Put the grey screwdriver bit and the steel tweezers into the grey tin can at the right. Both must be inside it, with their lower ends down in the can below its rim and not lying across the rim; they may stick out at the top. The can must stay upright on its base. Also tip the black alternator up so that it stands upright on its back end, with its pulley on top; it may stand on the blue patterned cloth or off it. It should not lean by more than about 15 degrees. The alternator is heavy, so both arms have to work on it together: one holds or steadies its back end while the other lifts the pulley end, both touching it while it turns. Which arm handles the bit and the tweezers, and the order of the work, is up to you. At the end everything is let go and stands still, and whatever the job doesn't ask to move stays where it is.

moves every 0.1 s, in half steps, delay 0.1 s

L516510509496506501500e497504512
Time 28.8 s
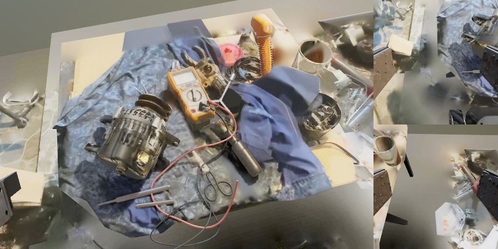C561 R643602336482563575597498525078e678577193 L429599279487582556597499524078e451593167

L558540532484524504500e492512545
R499498504 L609566556472546511500e484518589
L642574565465564522500e481516623
L645566562460574533500e483508649
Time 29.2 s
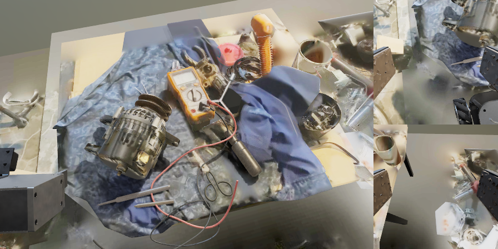C561 R643602336482564575597498525078e678577193 L446610287494589545600507498078e449595180

L625552550457572542500e487496662
L590530543462566550500e495482656
L554508537469556552500e501472635
L527494530478540544500e505472605
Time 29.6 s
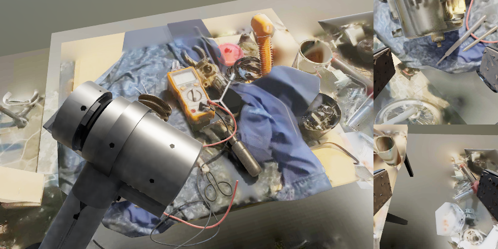C561 R643602336482563575597498525078e678577193 L469620296480596521577528443078e447594211

L509492521486522527500e504480563
L502496509495506509500e502492523
hold
hold
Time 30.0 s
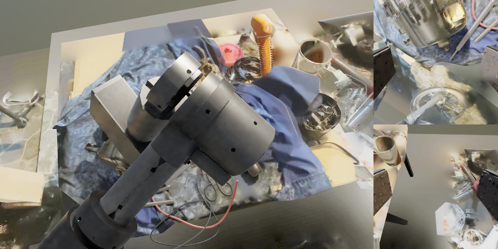C561 R643602336482563575597498525078e678577193 L472619300467593517562535430078e447590224

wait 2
L504504501499498502500e503500503
L511514505499492504500e514496516
L522526510496484507500e526492528
L532532513494478513500e540486542
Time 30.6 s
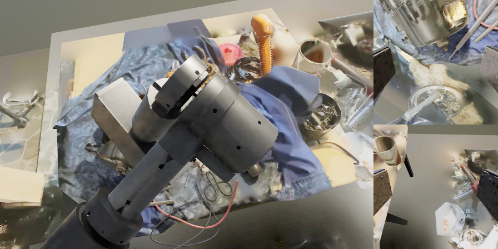C561 R643602336482563575597498525078e678577193 L472621300463592514565536433078e449589226

L536532514495474517500e549482549
L536530514498470522500e554478552
L532522513503468528500e558472553
L528514512505470528500e559470549
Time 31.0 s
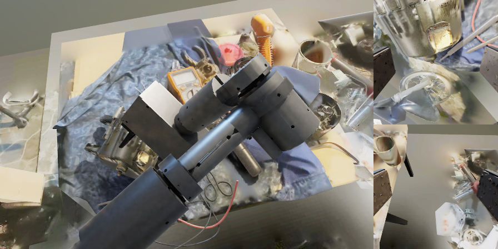C561 R643602336482563575597498525078e678577193 L479629303448586502573545448078e459585236

L522506510509472529500e559470543
L514498508511476530500e555470536
L511492507510480525500e548472530
L507492506509484521500e535478522
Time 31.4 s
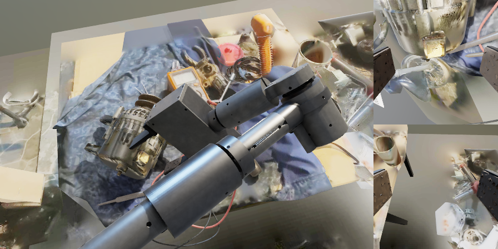C561 R643602336482563575597498525078e678577193 L482630304431572494570564467078e470580244

L503494503507492512500e522486512
L503496503e507496504
hold
hold
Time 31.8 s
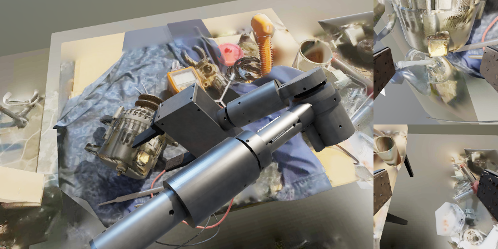C561 R643602336482563575597498525078e678577193 L483629305426567493566570473078e475577247

hold
hold
R500500500500500500460 L494506498500500500468
R500500500500500500460 L490510497500500500468
R500500500500500500460 L488512497500500500487
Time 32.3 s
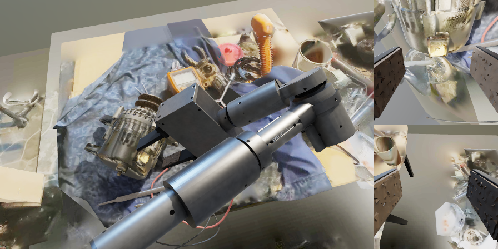C561 R643602336482563575597498525048e678577193 L483629305426567493566570473053e474577247

R500500500500500500462 L490510499
R500500500500500500477 L492508500e488496507
L492508498e485496508
L492506500
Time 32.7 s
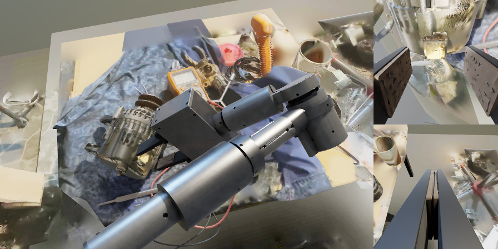C561 R643602336482563575597498525000e678577193 L481631304426567493566570473046e473578246

L492506500
L494506500
L496506499
L496506499
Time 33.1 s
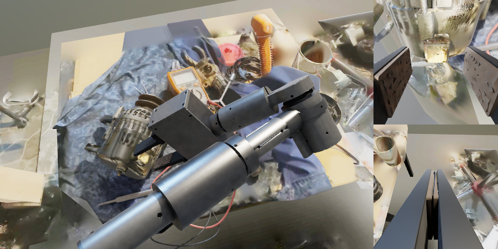C561 R643602336482563575597498525000e678577193 L480632304426567494566570473046e471578247

L494504498
L496504499e489494509
L496504499e489492511
L496502501
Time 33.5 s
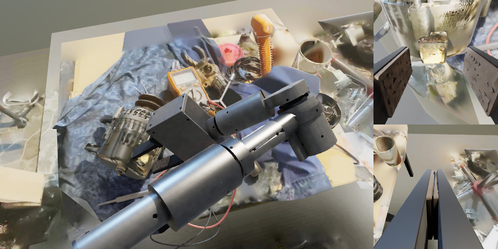C561 R643602336482563575597498525000e678577193 L479634304426567493566570473046e469578247

L498502501
L498504499
L496504499
L496502499
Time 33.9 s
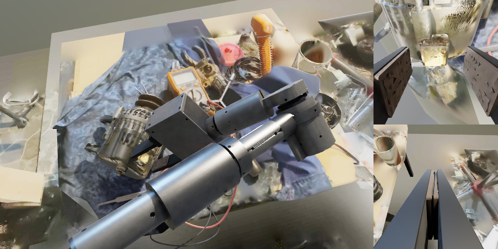C561 R643602336482563575597498525000e678577193 L478634304426567494566570473046e469577247

L496502499
L496504501
L496504501
L496502499
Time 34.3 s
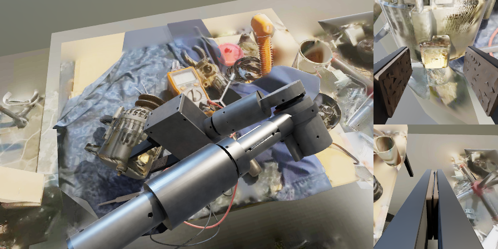C561 R643602336482563575597498525000e678577193 L478635304426567494566570473046e468577247

L498502499e492494508
L498502499500500500460e494492509
L498500499500500500460
L500500500500500500474
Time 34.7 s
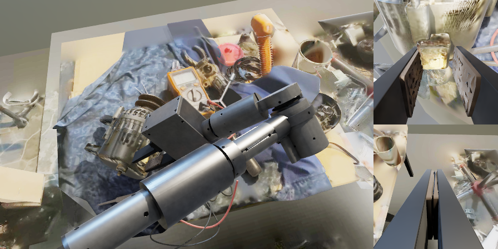C561 R643602336482563575597498525000e678577193 L477635304426567493566570474023e467577248

L500500500498500499481
L500500500498500499481
L502500501500502500480
L500502500
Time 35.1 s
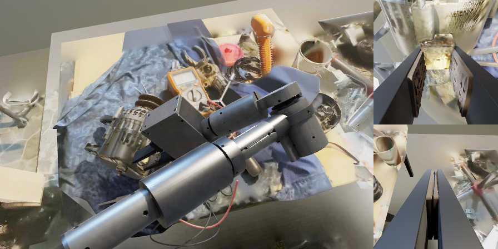C561 R643602336482563575597498525000e678577193 L477635304426567493566570474020e467577248

hold
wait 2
L500500500498504499490
L500500500498506499490
L501500498498512499490
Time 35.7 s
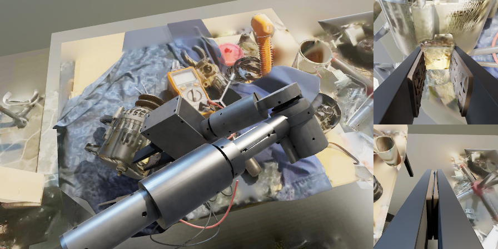C561 R643602336482563575597498525000e678577193 L477635304426567494566571475020e466577248

L499500496498516501490
L496500493496520501490
L496500493496522499490
L494502490496526501490
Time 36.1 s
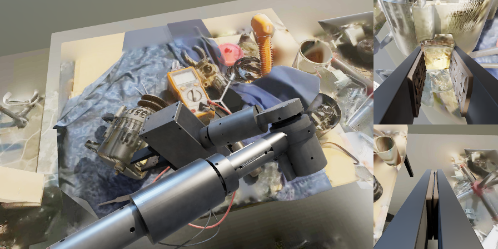C561 R643602336482563575597498525000e678577193 L475635303426567502563571470020e462579245

L494502490493528502490
L496502493492520500490
L496502493492518500490
L496500493493522502490
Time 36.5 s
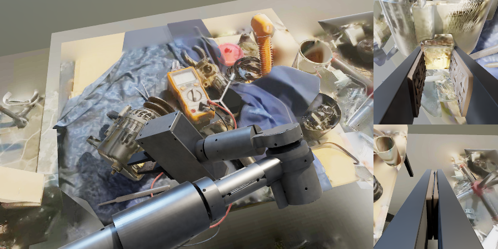C561 R643602336482563575597498525000e678577193 L474635302427567513559572463020e455581242

L496500493493522502490
L498502493491520502490
L498502493491520502490
L497500495493520502490
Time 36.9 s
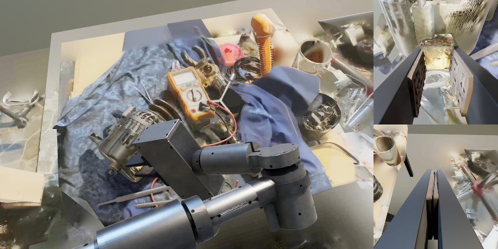C561 R643602336482563575597498525000e678577193 L474635301428566521554572457020e450582240

L497500495493518502490
L497502495493512502490
L497502495493512502490
L499500496493516502490
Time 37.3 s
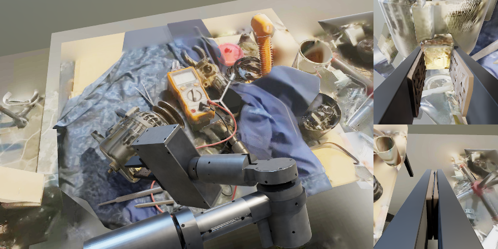C561 R643602336482563575597498525000e678577193 L473635301430566526551572452020e446582239

L497500495493518502490
L497500495493516502490
L497500497493514504490
L497500495493516504490
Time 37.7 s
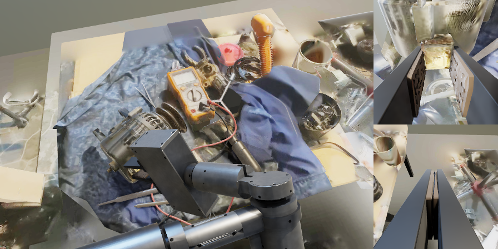C561 R643602336482563575597498525000e678577193 L473635300432567532547572449021e443582238

L497500495493516502490
L497500497495514503490
L497500497495514505490
L499500496493510504490
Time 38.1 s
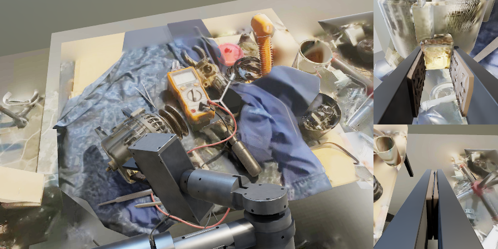C561 R643602336482563575597498525000e678577193 L472635300434566536543572445021e439582237

L499500498493506502490
L501500498495506503490
L501502498495506503490
L501502498495504503490
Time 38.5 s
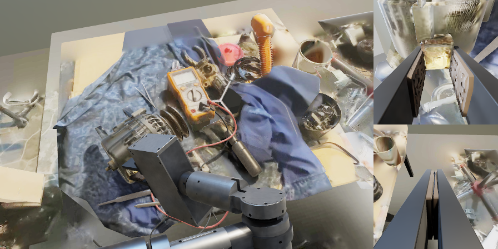C561 R643602336482563575597498525000e678577193 L472635300435566537542572445021e438581236

L501500498495504503490
L501500498495506503490
L501500498493506502490
L501500498493504502490
L501500498495504503490
L501500498495506503490
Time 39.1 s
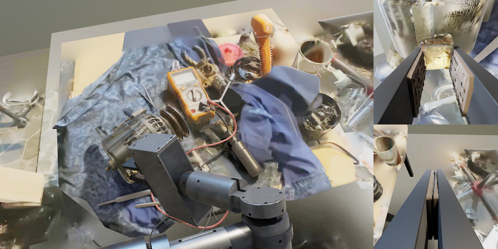C561 R643602336482563575597498525000e678577193 L472635300435566537542572444021e438581236

L501502498495504503490
L501500498495504503490
L501500498495506503490
L501502498495504503490
L501500498493504502490
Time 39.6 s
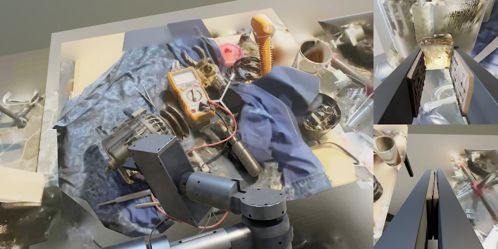C561 R643602336482563575597498525000e678577193 L472635300435566537541572444021e438581236

L501500498495504503490
L501500498495504503490
L501500498495504503490
L497502497495508503490
L497502497496512501490
